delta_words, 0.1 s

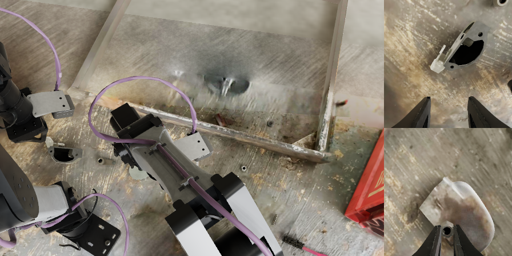R -29 742 242, 30 94 16, 46 0 -89, 10. L -337 669 299, 0 100 -2, 46 -2 -89, 32. Camera 796, 0 91 42, 100 0 0

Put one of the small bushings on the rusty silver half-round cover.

R right 6 down 1 away 1 tipaway 1 cw 1 tipright 2 close 10 L right 0 open 1
